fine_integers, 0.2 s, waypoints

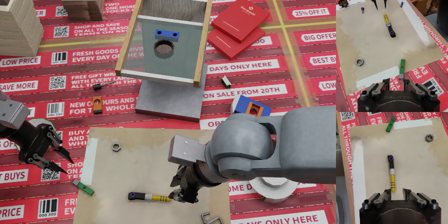R 392 -14 46, 12 35 -93, 96 -28 2, 26. L 472 217 58, -18 -42 -89, -87 50 -6, 26. Camera 126 24 840, 51 -6 -86, -11 -99 0
39206,-1418,4551,-23164,-17407,-4544,2578,47151,21709,5841,13540,-23775,3977,2594

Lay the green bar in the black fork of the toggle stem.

38930,118,4360,-23166,-18620,-3197,2524,46746,22297,4151,12018,-23870,3265,2546
